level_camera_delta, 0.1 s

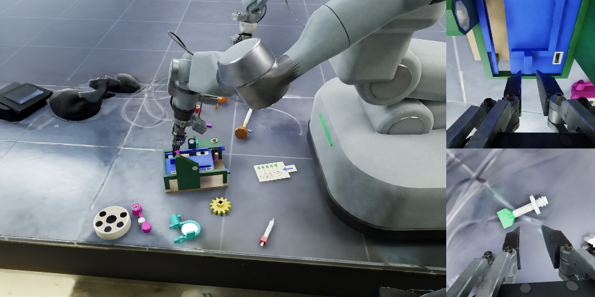R 77 795 1511, -17 97 -18, -63 3 77, 27. L -158 761 861, -25 97 -4, 14 0 -99, 17. Camera 873, 0 65 76, 100 0 0

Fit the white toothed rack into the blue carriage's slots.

R499502528506503499498 L500500500500500500501
